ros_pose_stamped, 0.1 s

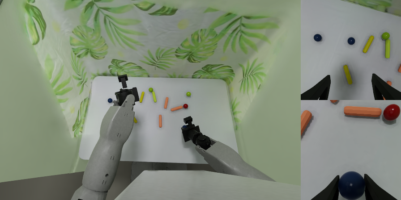R 357 -140 66, 56 23 -80, 37 -93 -1, 34. L 487 189 268, 48 11 -87, 24 -97 1, 58. Base. Head 0 66. Camera 159 63 984, 39 1 -92, 0 -100 -1
right_pose: {position: {x: 0.3567, y: -0.1404, z: 0.0663}, orientation: {x: -0.931, y: -0.178, z: -0.313, w: 0.064}}
right_gripper: {position: 0.0338}
left_pose: {position: {x: 0.4871, y: 0.1891, z: 0.2676}, orientation: {x: -0.960, y: -0.119, z: -0.251, w: 0.027}}
left_gripper: {position: 0.0577}
base: {forward: 0.0000, left: 0.0000, turn_left: 0.000}
head: {pan: 0.000, tilt: 1.154}

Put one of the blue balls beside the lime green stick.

right_pose: {position: {x: 0.3755, y: -0.1280, z: 0.0616}, orientation: {x: -0.931, y: -0.185, z: -0.309, w: 0.068}}
right_gripper: {position: 0.0234}
left_pose: {position: {x: 0.4872, y: 0.1890, z: 0.2676}, orientation: {x: -0.960, y: -0.119, z: -0.251, w: 0.027}}
left_gripper: {position: 0.0585}
base: {forward: -0.0002, left: 0.0002, turn_left: 0.000}
